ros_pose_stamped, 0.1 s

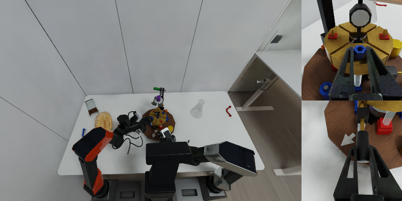R 235 -31 84, 77 39 -50, 45 -89 -1, 15. L 332 22 127, 45 -88 -13, -89 -45 0, 16. Camera -75 21 831, 62 0 -79, -3 -100 -2
right_pose: {position: {x: 0.2353, y: -0.0311, z: 0.0835}, orientation: {x: -0.844, y: -0.197, z: -0.484, w: 0.119}}
right_gripper: {position: 0.0153}
left_pose: {position: {x: 0.3324, y: 0.0219, z: 0.1272}, orientation: {x: 0.642, y: -0.393, z: 0.561, w: 0.344}}
left_gripper: {position: 0.0157}

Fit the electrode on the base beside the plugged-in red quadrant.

right_pose: {position: {x: 0.2441, y: -0.0264, z: 0.0835}, orientation: {x: -0.844, y: -0.200, z: -0.484, w: 0.117}}
right_gripper: {position: 0.0000}
left_pose: {position: {x: 0.3308, y: 0.0204, z: 0.1272}, orientation: {x: 0.640, y: -0.396, z: 0.560, w: 0.346}}
left_gripper: {position: 0.0000}
